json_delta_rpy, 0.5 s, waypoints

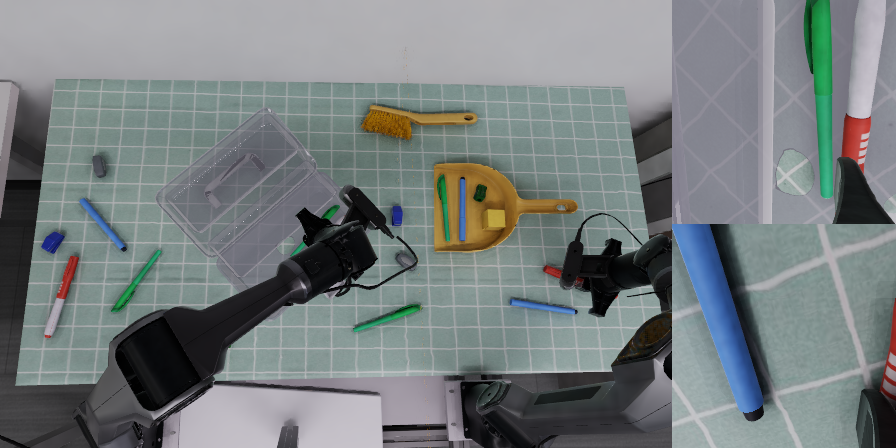R 215 -529 16, -5 -6 -100, 92 -38 -3, 15. L 285 -16 77, 20 13 -97, -70 -67 -24, 23. Camera 147 12 868, 21 -6 -98, -1 -100 6

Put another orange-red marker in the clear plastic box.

{"right": {"position": {"x": 6.6, "y": 39.7, "z": 47.0}, "rotation": {"roll": 0.6, "pitch": -1.2, "yaw": 4.9}, "grip": 0.00}, "left": {"position": {"x": -32.8, "y": 31.3, "z": 22.7}, "rotation": {"roll": -3.9, "pitch": 0.8, "yaw": 16.6}}}
